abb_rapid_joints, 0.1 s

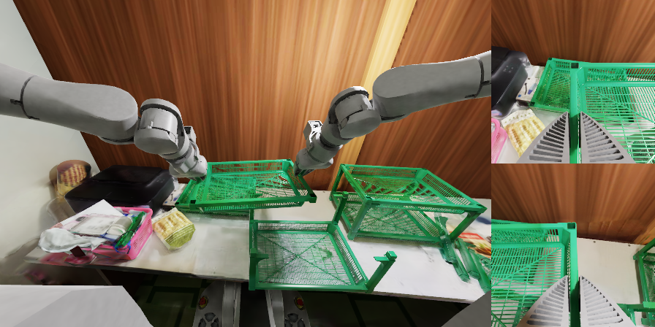R joints 51 -58 -140 -130 145 -14 -52, 306 -177 306, 57 4 -82, 8 -100 1, 15. L joints -53 63 146 -143 -141 -3 62, 277 199 306, 63 5 -78, 8 -100 1, 15. Base. Camera -235 24 659, 87 1 -50, 1 -100 0
T_ROB_R: MoveAbsJ [51.3,-58.5,-140.4,-130.5,145.0,-13.7,-52.2], vmax, fine, tool0;
T_ROB_R: g_MoveTo 15.0;
T_ROB_L: MoveAbsJ [-52.9,62.6,145.7,-142.8,-141.4,-2.9,62.4], vmax, fine, tool0;
T_ROB_L: g_MoveTo 14.8;
Set_base [0.0,0.0,0.0];

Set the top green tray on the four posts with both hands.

T_ROB_R: g_MoveTo 0.0;
T_ROB_L: g_MoveTo 0.0;
Set_base [-6.1,-8.2,-0.4];
